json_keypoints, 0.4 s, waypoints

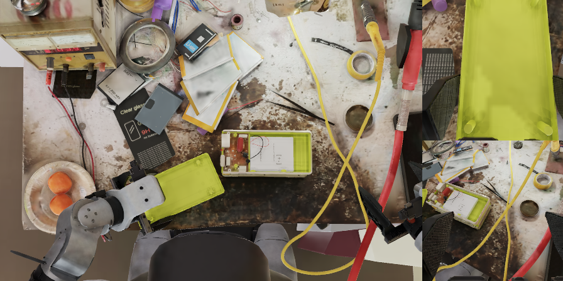R 172 -253 205, 74 42 -52, 42 -90 -11, 82. L 158 85 48, 28 -63 -73, -91 -41 1, 77. Camera 101 3 977, 16 0 -99, 1 -100 0
{"right": {"points": [82.7, -302.9, 267.6, 150.3, -207.1, 210.4, 193.6, -299.0, 199.1]}, "left": {"points": [124.8, 160.9, 135.3, 113.9, 65.4, 48.7, 201.9, 105.5, 47.4]}}

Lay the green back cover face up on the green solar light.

{"right": {"points": [116.4, -251.1, 266.8, 166.3, -132.5, 245.1, 227.9, -208.1, 214.5]}, "left": {"points": [156.6, 182.7, 167.6, 144.1, 61.1, 133.2, 220.3, 87.4, 112.9]}}
